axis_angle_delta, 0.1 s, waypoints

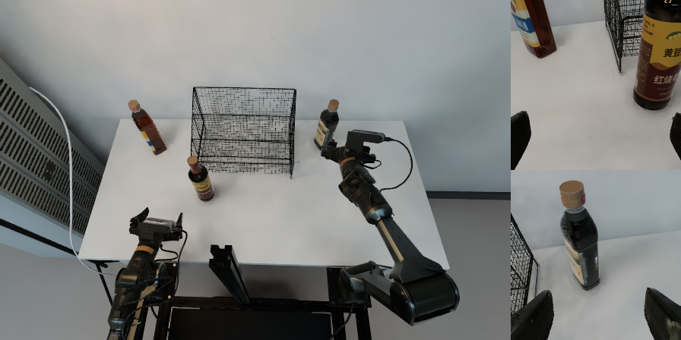R 356 -268 249, 84 -9 -53, -13 -99 -3, 65. L 172 280 129, 92 -7 -40, -12 -99 -9, 100. Camera -139 -31 982, 48 3 -87, 2 -100 -2

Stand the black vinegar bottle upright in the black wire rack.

right position: 4.4 0.9 0.7; rotation: -0.55 -0.59 -0.59 1.4; gripper: 6.5
